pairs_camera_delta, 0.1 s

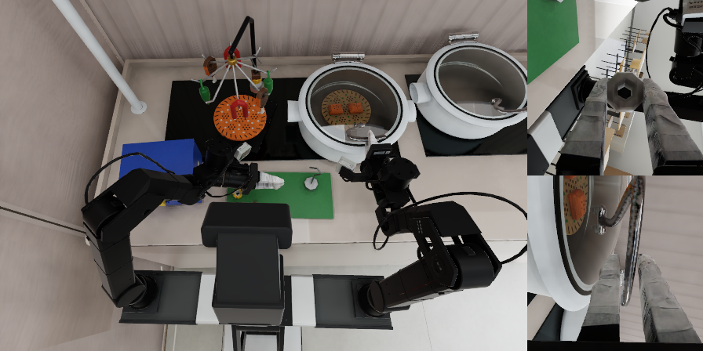R 282 -102 756, -5 -83 55, -3 -55 -83, 16. L 34 19 749, 96 11 26, 28 -41 -87, 27. Camera 844, -1 -37 -93

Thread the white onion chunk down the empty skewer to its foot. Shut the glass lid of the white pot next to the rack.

R: grip=-1 | L: position x=+12 y=-6 z=+5 rotation rx=-8.6 ry=+1.6 rz=-3.2 grip=-12
